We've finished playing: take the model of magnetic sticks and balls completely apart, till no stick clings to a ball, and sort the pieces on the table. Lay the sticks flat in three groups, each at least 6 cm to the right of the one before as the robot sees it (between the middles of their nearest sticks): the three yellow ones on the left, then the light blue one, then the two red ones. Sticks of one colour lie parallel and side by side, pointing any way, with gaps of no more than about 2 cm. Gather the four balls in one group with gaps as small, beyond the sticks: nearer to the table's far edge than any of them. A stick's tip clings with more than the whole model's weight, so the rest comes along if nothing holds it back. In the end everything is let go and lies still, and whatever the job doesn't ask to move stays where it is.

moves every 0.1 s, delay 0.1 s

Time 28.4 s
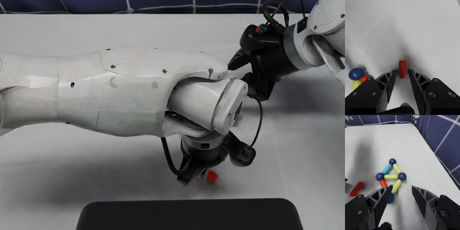C562 R524693370437577512519500598045e593643289 L513703331506600497449500414026e436615318

L500495500
L500495500
L500495500
L500496500
hold
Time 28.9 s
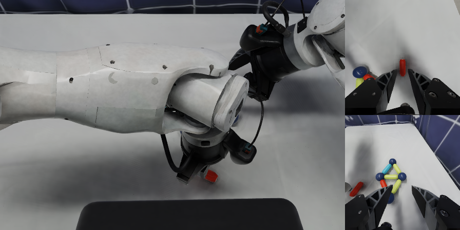C562 R524693370437577512519500598045e593644289 L513701331505600497449500414026e436613319

hold
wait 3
R501500497500501501500 L501499506499500499508
R501501495500501502500 L502498512498501499508
R502502493500502503500 L501497517499502499505
R502502492500502503500 L503497516500502498500
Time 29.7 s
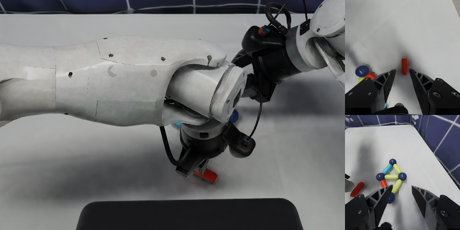C562 R525693370435575514521500598045e594644287 L513700335507600495447499415033e436612319

R502503491500502503500 L503497515499502498500
R501503493 L502498512
R501504493500501502500 L502498513500501498500
R501502494501501502500 L503499513499502498500
R502504493501501502500 L503499516499502498500
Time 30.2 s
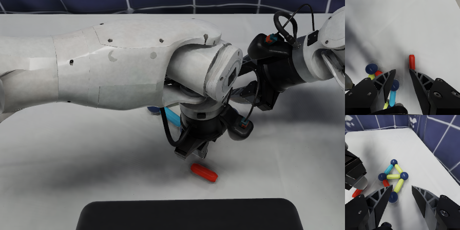C562 R526694367433572516524500597045e596646282 L514699341510599493445500417033e437611319

R502504493501502503500 L503499516499502498500
R502505493500502503500 L503499515499502498500
R501505492500501502500 L503499516499502498500
R501503494500501502500 L502499512
R501503494500501502500 L502500512499501499500
